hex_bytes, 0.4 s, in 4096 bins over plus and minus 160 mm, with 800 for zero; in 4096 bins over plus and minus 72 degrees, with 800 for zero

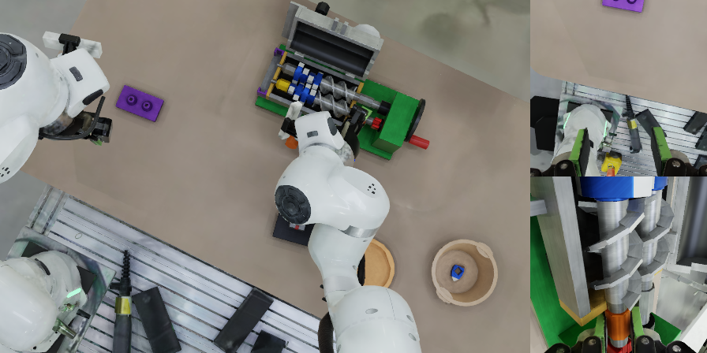R 193 1244 259, 42 70 57, 28 -70 65, 21. L -293 1001 182, -2 100 -4, 98 1 -18, 57. Camera 1325, 0 99 11, 100 0 0

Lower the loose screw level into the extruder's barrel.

8167F28068007FA80797292C8149E380C7A7834201
